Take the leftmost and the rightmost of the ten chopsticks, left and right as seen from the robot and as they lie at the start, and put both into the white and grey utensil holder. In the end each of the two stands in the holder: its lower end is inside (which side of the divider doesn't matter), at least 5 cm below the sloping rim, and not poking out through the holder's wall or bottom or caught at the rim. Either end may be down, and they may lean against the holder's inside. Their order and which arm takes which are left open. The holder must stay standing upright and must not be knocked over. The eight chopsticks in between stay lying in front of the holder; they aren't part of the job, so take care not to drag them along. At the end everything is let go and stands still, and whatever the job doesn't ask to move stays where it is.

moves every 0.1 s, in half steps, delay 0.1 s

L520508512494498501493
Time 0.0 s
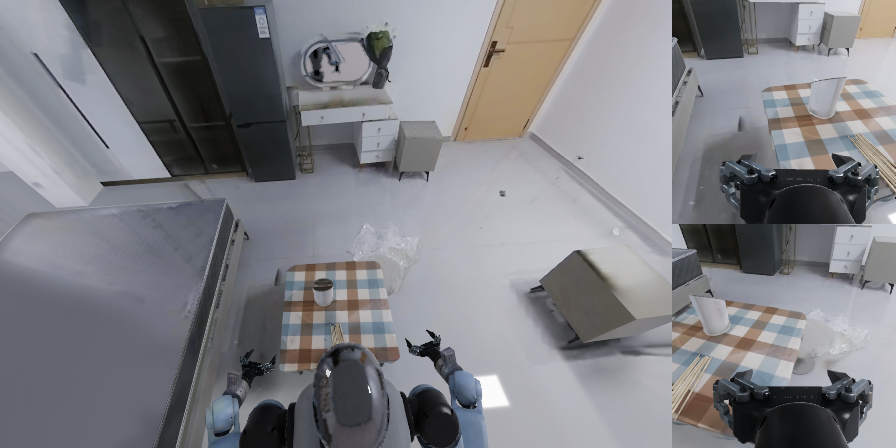C548 R578793346474558577595500532103e579752200 L416795331519561577598496479104e435752188

L538514526485494501493
L561510541484496499481e335444523
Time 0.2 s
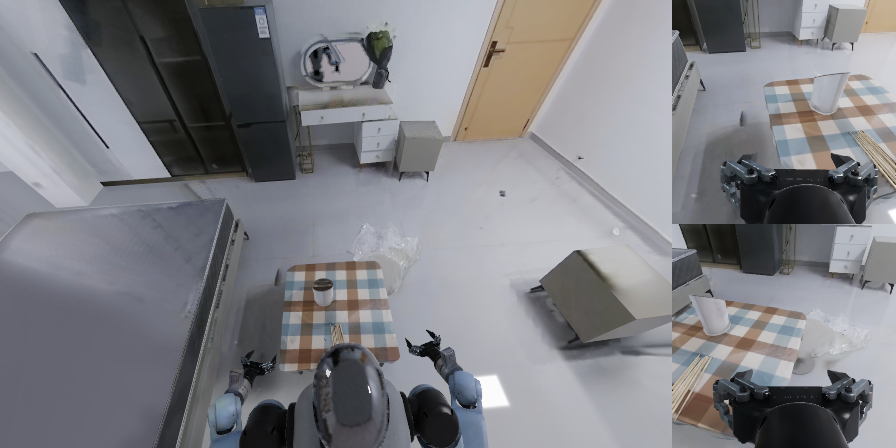C548 R578793346474558577595500532103e579752200 L417797332516564575598496482100e432752189

L568512542482498500485
L572534527474498502490e243390603
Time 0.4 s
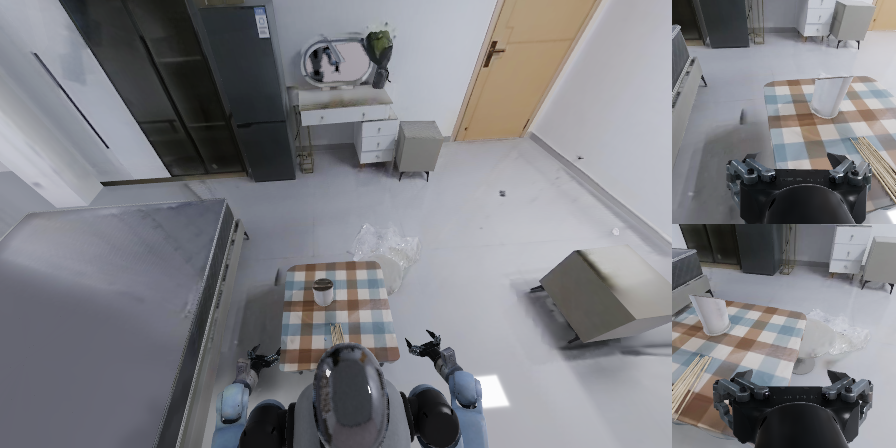C548 R578793346474558577595500532103e579752200 L422796338515566574599495485090e418749193

L578540526470498504484e279432652
L579540527470496504486e327474686
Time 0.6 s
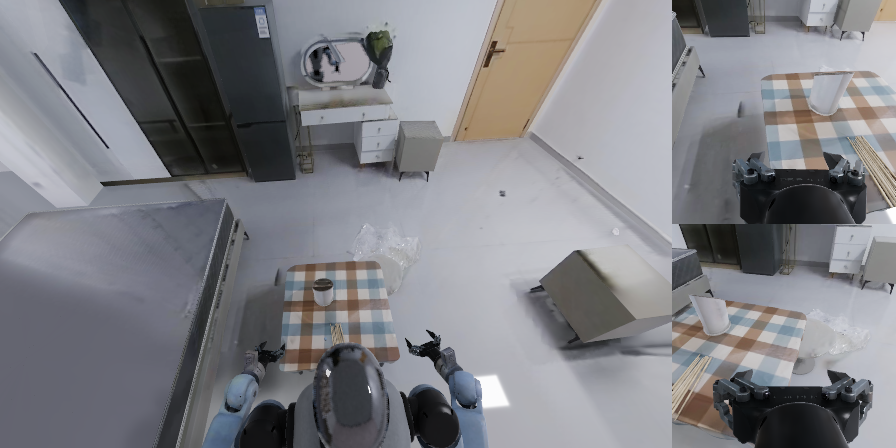C548 R578793346474558577595500532103e579752200 L427799341513571569599494488082e397741202

L575532534473496505490e381510695
L569524539475498504484e433540686
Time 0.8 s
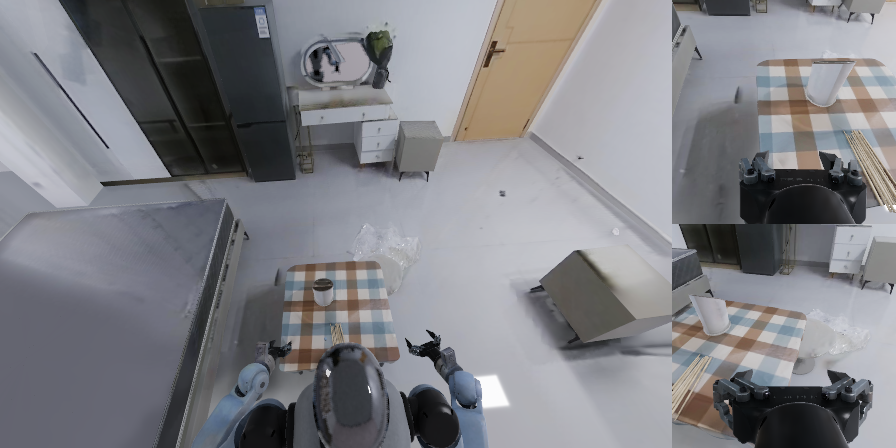C548 R578793346474558577595500532103e579752200 L435803343511578561599493491072e382739219

L562514547481498503486
L558512549484496504490
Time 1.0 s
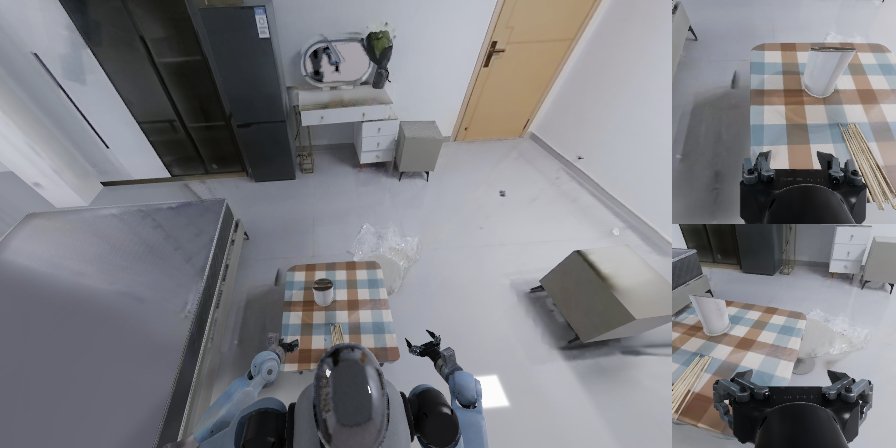C548 R578793346474558577595500532103e579752200 L441806346509584553600493494063e377744237

L563514549483496502484e523564643
L561516550483496502486e538560633
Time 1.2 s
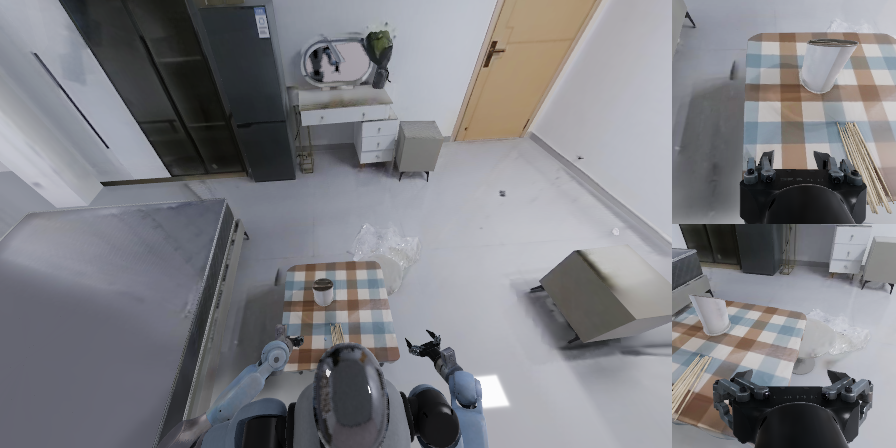C548 R578793346474558577595500532103e579752200 L447808350507588547600494496055e379752251

L558516549483494502491
L557522545482494500485
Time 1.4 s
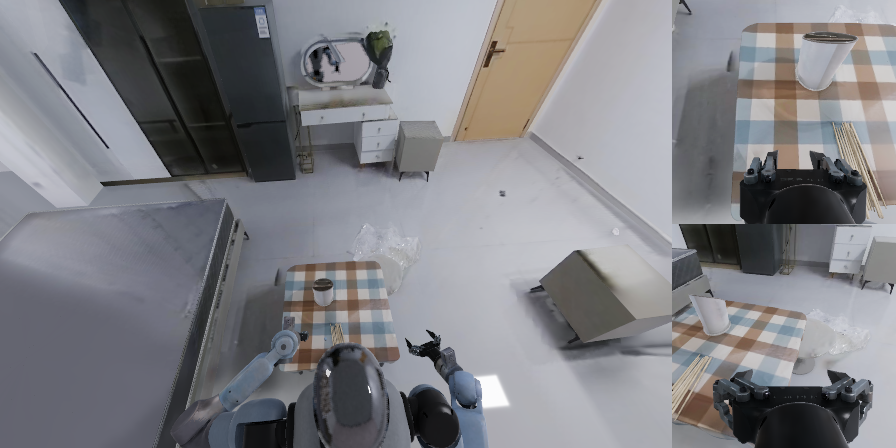C548 R578793346474558577595500532103e579752200 L453810354505591541600495499045e383758264

L557526545482494500487e518482632
L548528543481494503492e501444643
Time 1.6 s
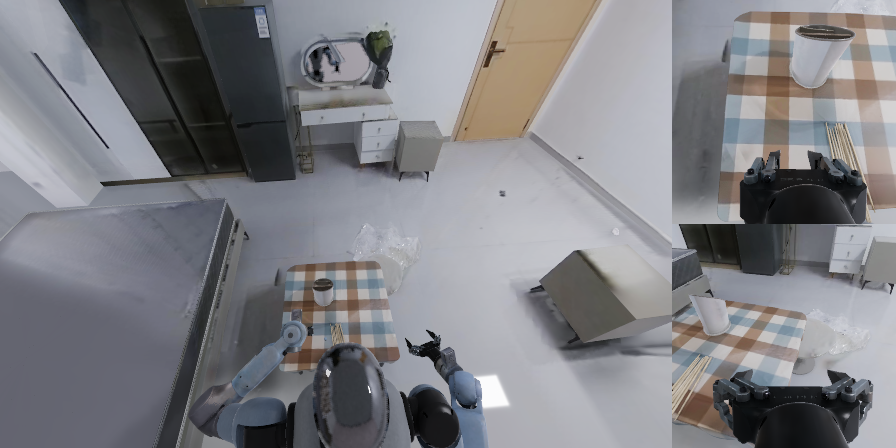C548 R578793346474558577595500532103e579752200 L459813358505594534600494502037e388761276

L540530545484496504488
L544536543484494504490
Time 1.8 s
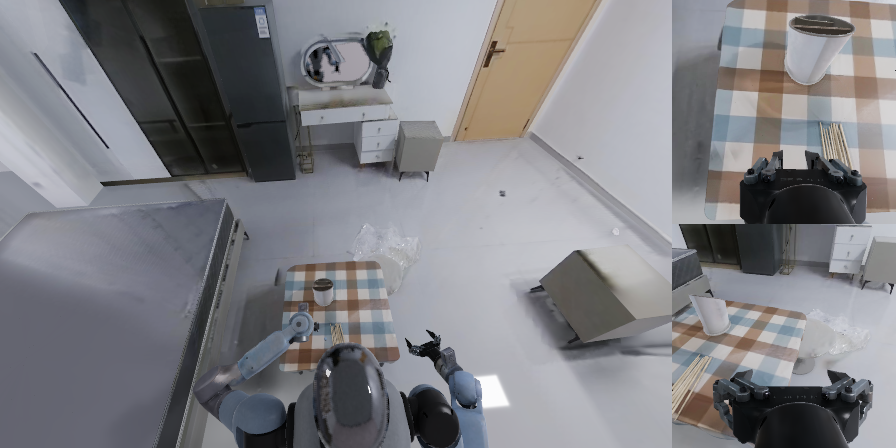C548 R578793346474558577595500532103e579752200 L464816362504596528600494504031e389757289

L545542536481492503493e541472598
L536546536484494504493e543480581
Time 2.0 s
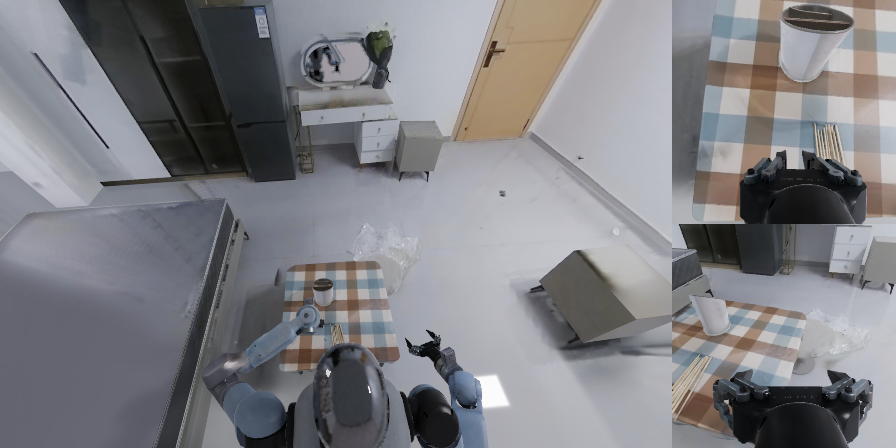C548 R578793346474558577595500532103e579752200 L470821365504598521600495507023e393755299

L531552534486494503494
L533556526484494504500
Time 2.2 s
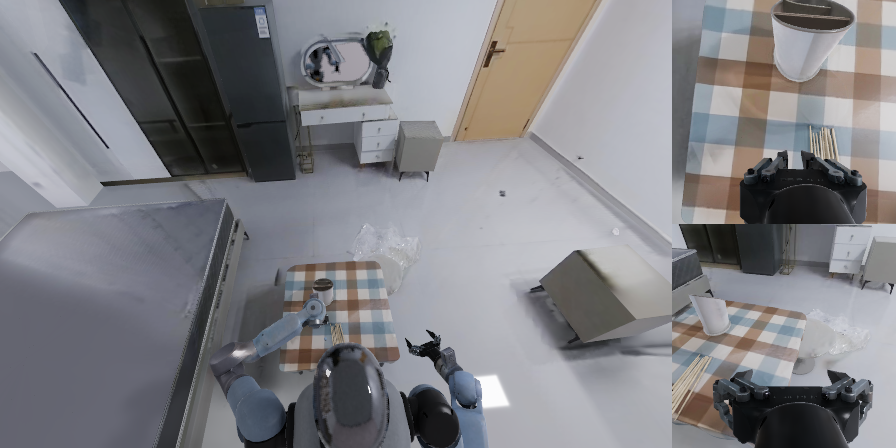C548 R578793346474558577595500532103e579752200 L474825368502599516599496509020e398754306

L526560520486496503500e544494547
L517558516489496501500e530484541
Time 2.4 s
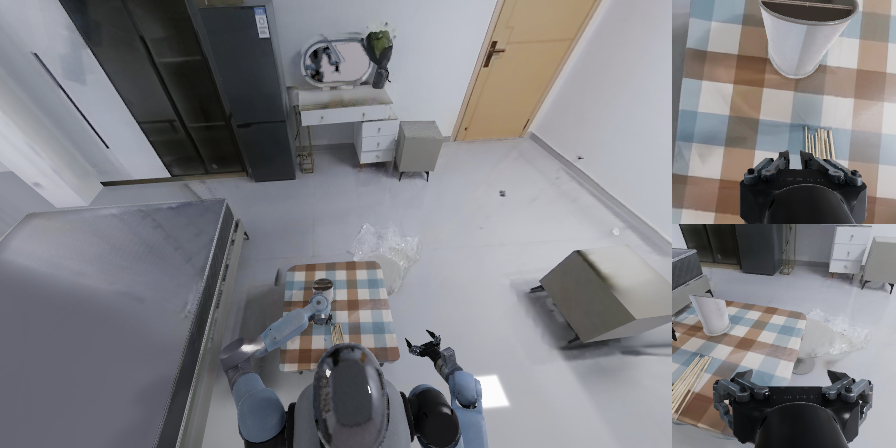C548 R578793346474558577595500532103e579752200 L478831370502599510599497511018e403755311

L505550515493496504500
L510540511492496502500
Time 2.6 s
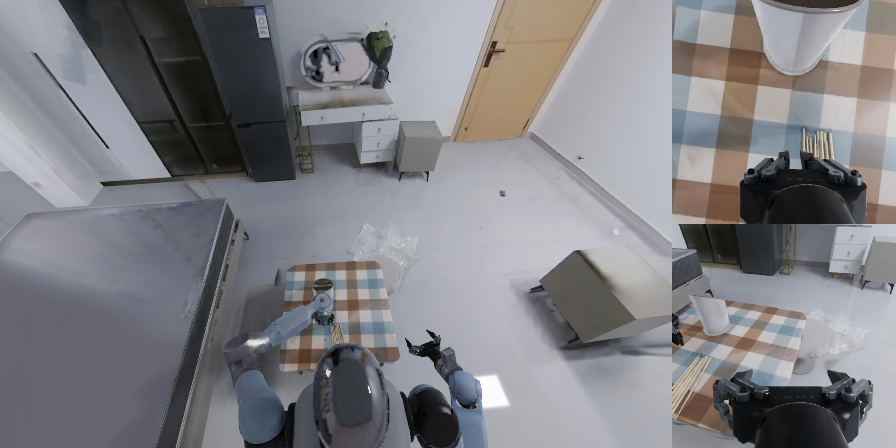C548 R578793346474558577595500532103e579752200 L479837372501600506599498513017e406754314

L507524505e511478526
L504520504e504468530
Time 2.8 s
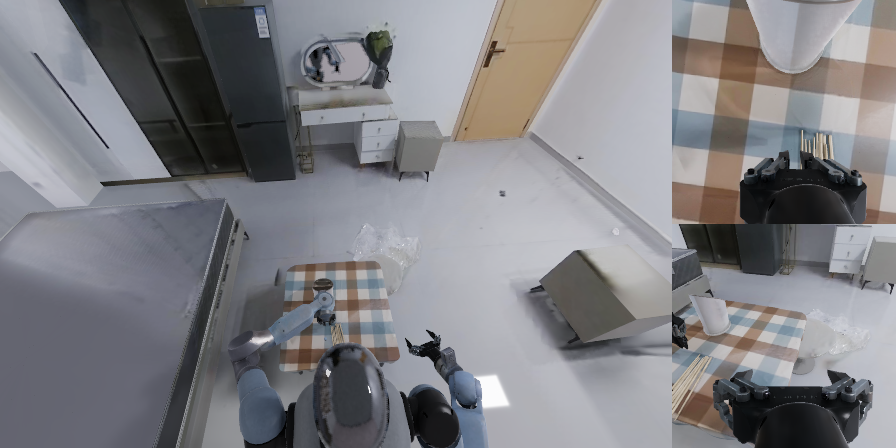C548 R578793346474558577595500532103e579752200 L480841372501600504599498514017e408753316

L501518511499500503500
L501520506
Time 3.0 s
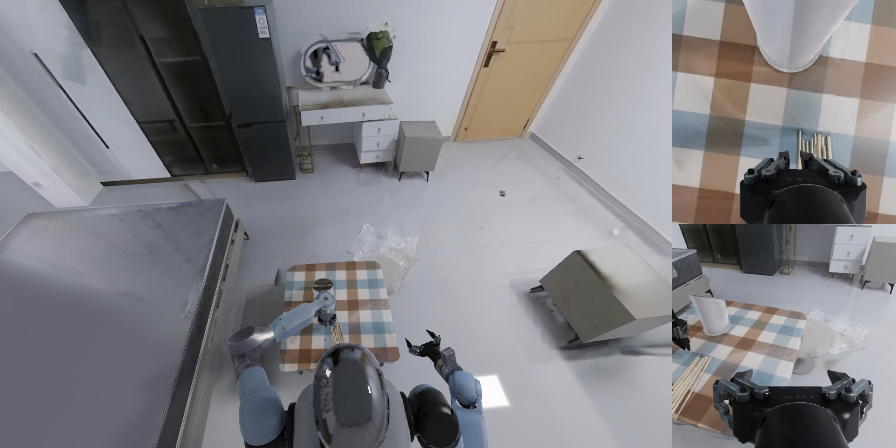C548 R578793346474558577595500532103e579752200 L481842373501600503599499514017e408751319

L506514504496500500500e510476524
L504512503e505468529
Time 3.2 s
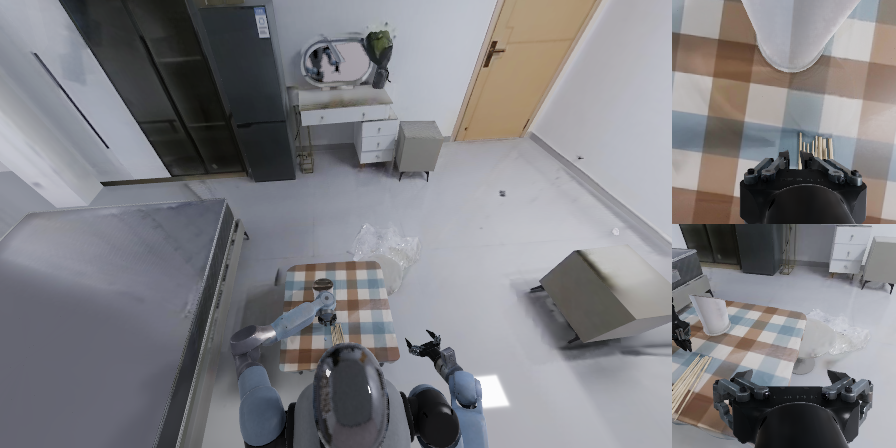C548 R578793346474558577595500532103e579752200 L482844373501600502599499514017e409750320

L496508511
L503510505
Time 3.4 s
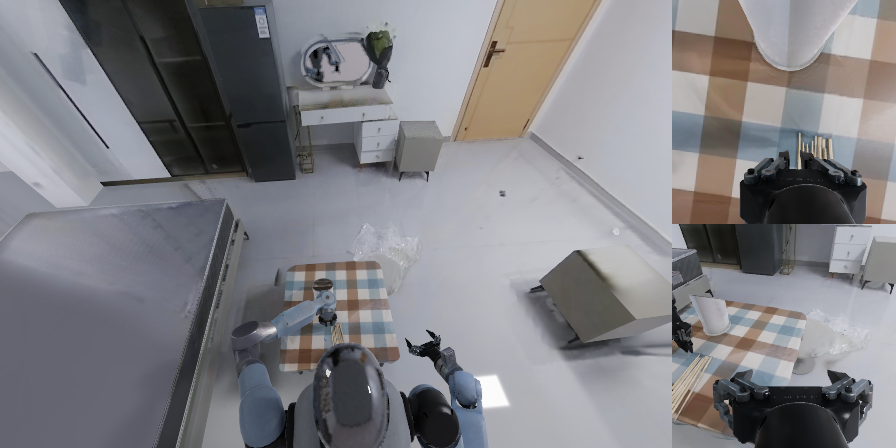C548 R578793346474558577595500532103e579752200 L481845374501600501599499514017e410747322

L505512502498498501500
L505510502e510478520
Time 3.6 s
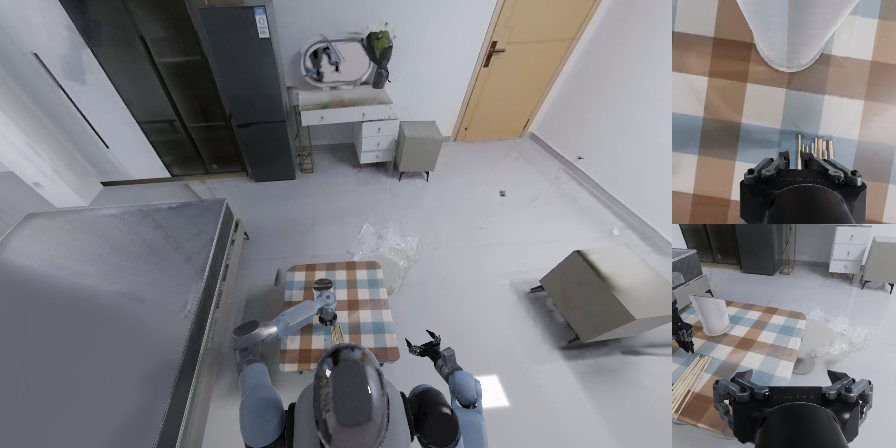C548 R578793346474558577595500532103e579752200 L482846374501600501599499514017e411747323

L502508499e505478518
L495500507
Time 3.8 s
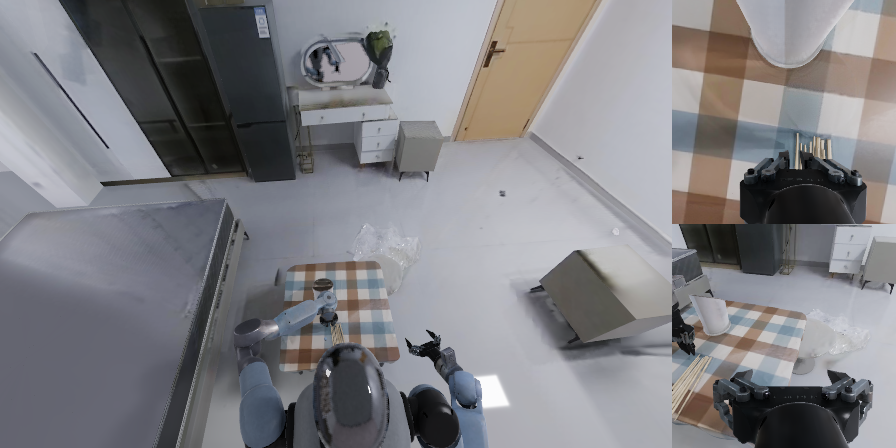C548 R578793346474558577595500532103e579752200 L483848374501600500599499515017e411745324

hold
hold
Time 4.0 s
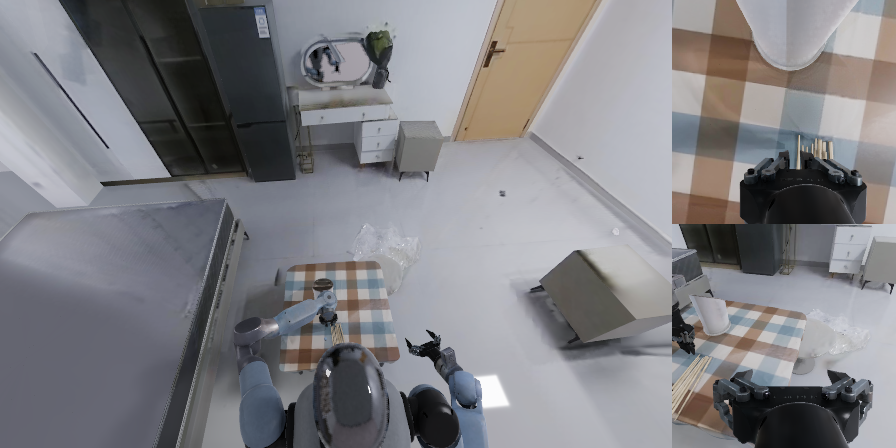C548 R578793346474558577595500532103e579752200 L482848374500600500599500515017e412744325

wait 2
L502508517
L504518534
